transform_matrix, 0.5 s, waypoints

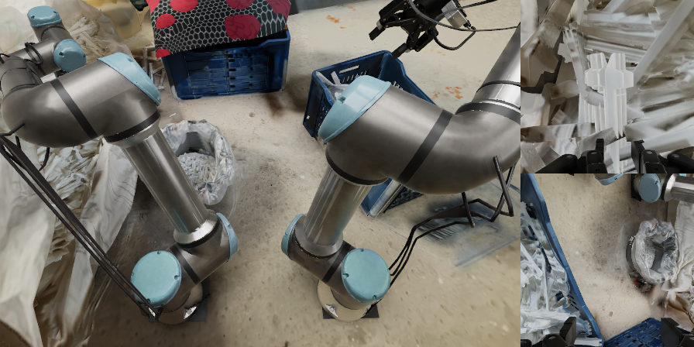R 490 -302 457, 0 58 -82, 0 82 58, 88. L 613 618 144, -5 14 -99, -30 94 15, 32. Camera -172 16 934, 53 -2 -85, -2 -100 1
right matrix: -1.000 -0.005 0.004 0.490 -0.002 0.818 0.575 -0.302 -0.006 0.575 -0.818 0.457; gripper: 0.088
left matrix: -0.951 -0.304 -0.054 0.613 -0.309 0.941 0.139 0.618 0.009 0.149 -0.989 0.144; gripper: 0.032

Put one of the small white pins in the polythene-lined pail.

right matrix: -1.000 -0.005 0.003 0.490 -0.002 0.818 0.575 -0.302 -0.006 0.575 -0.818 0.457; gripper: 0.087
left matrix: -0.910 -0.413 -0.040 0.545 -0.415 0.904 0.099 0.480 -0.004 0.107 -0.994 0.281; gripper: 0.021
